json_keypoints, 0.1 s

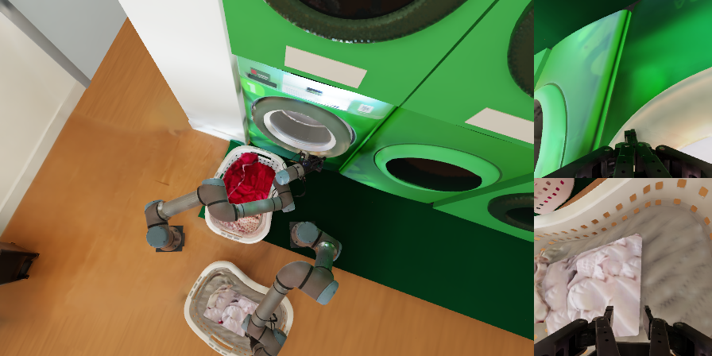R -532 -91 273, 26 26 -93, -64 -67 -37, 42. L 421 -541 432, 43 -86 -28, 84 50 -22, 0. Camera -100 -190 2087, 24 -1 -97, -3 -100 0
{"right": {"points": [-563.8, -122.6, 384.5, -512.4, -70.3, 284.6, -551.9, -111.8, 261.6]}, "left": {"points": [369.7, -437.9, 465.7, 429.9, -535.7, 429.5, 413.1, -545.6, 434.0]}}

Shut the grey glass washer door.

{"right": {"points": [-565.8, -128.4, 459.9, -517.3, -78.4, 357.5, -557.1, -120.3, 336.6]}, "left": {"points": [373.6, -439.2, 464.5, 435.1, -536.2, 428.1, 418.2, -546.5, 432.8]}}
